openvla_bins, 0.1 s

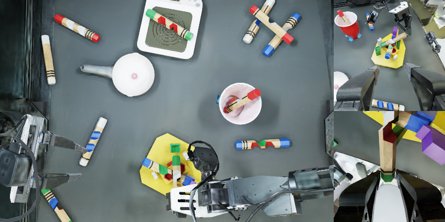R 29 231 738, -45 36 82, 89 15 42, 22. L -170 101 608, 87 19 46, -19 98 -6, 37. Camera 863, -6 -7 -100

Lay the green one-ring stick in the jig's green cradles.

128 128 129 128 128 127 0 128 128 128 128 128 128 154
